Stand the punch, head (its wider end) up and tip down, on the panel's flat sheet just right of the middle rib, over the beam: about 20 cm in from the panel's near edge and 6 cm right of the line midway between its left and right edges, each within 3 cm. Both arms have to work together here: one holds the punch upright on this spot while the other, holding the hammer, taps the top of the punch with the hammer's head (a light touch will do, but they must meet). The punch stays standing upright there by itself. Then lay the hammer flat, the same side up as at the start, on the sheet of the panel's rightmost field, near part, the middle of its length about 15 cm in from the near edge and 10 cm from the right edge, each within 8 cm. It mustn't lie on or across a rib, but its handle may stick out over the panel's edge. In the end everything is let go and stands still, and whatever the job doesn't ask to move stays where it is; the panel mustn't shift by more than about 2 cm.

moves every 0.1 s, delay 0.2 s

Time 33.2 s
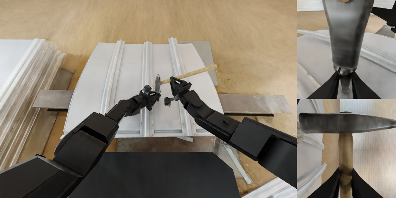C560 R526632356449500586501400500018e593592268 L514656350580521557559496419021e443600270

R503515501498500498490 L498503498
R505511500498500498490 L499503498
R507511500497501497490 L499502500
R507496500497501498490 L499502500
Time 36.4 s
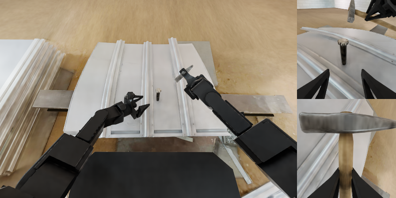C560 R557641352515576563574449543018e595595259 L493647332580522555558494418057e421604246

R513503504492510507490 L474475484
R511503505494509506490 L477478485
R513505505493510507490 L485487493
R514508502490512509490 L495490499
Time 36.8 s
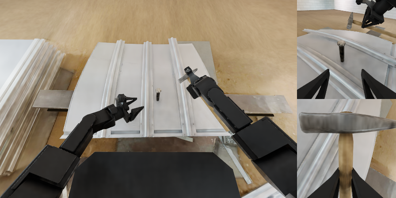C560 R561644352516583554582458539018e594596259 L486642327580522555558494419057e416603239

R518510503490514509490 L498492501
R520510504490514509490 L498494501
R520512504490514509490 L498495501
R520513504490514510490 L498495501
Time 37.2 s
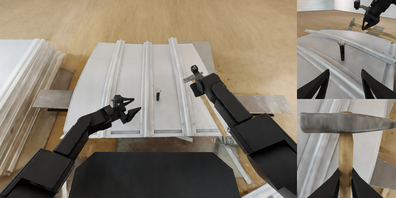C560 R566649351514592537593475528018e592596261 L485640327580522555558495418057e414603237

R521515503489514510490 L497495501
R522516502489515510490 L497495501
R522519503491514509490 L498496500
R519519503493510507490 L498496500
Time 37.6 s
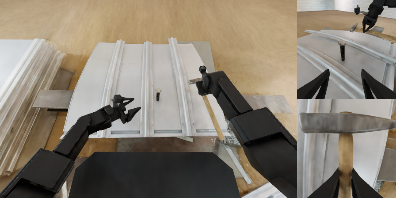C560 R575656350506598519599492509018e590595266 L485640327580522556558495419057e414603237

R513515502495507505490 L498496500
R506514502498503503490 L498498499
R500512503
R497510502
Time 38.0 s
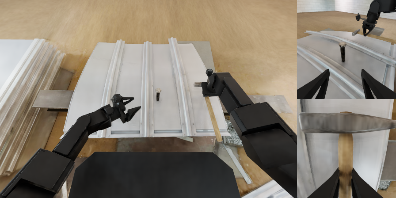C560 R580662350504599514600496500018e589593269 L485639327580521556558495419057e414603237

R498508503
R499504504
R500503505
R499504505
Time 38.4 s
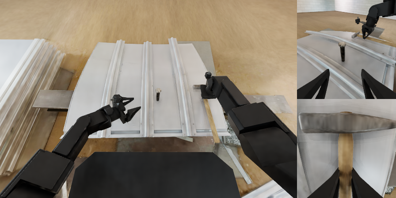C560 R579667350503599513600497500018e588593270 L485639327580521556558495419057e414603236

R498505504
R498505503
R498504501
R498502501
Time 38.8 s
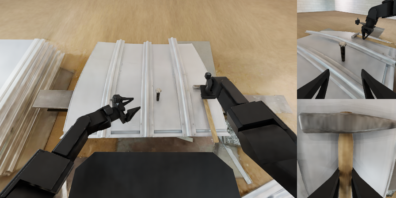C560 R580669351503599514600497499018e587593271 L485639327580521556558495419057e414603236

R498501500
R498501501
R498501500
R498501500
R498501500
R498501500
R498501500
R498501500
hold
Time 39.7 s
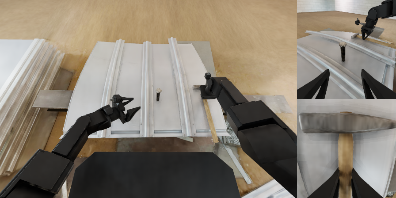C560 R580669351503599514600497500018e587592272 L485639327580521556558495419057e414602236

hold
hold
R499500500500500501533
R500500500500500501533
R501501499499500500529
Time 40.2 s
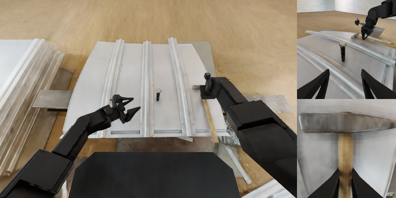C560 R579669351501599514600499501031e587592272 L485639327580521556558495419057e414602236

R502502497499501499509
R502502497
R502503496
R502504495
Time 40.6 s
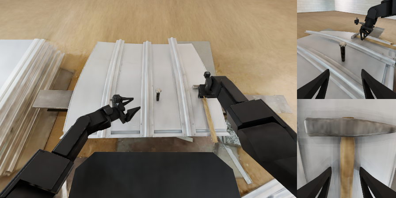C560 R579668352501599515600499501049e587592272 L485639327580521556558495419057e414602236

R502491495
R502477495
R503462492
R508460482
R515457476
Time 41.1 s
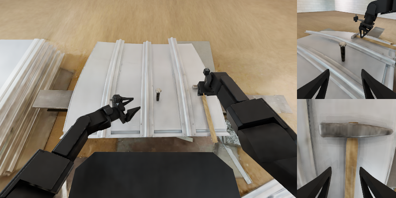C560 R574659352500599514600500502049e589593270 L485639327580521556558495419057e414602236

R515453477
R510468487
R508488495
R509502494
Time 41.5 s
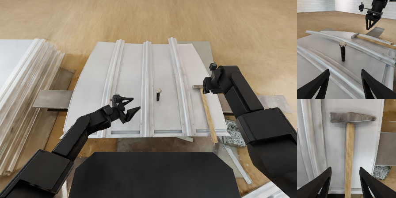C560 R576643346500599516600499503049e593595262 L485639327580521556558495419057e414602236

R510505493
R510505493
R510505493
R510505493
R510505493
R510505493
R508503495
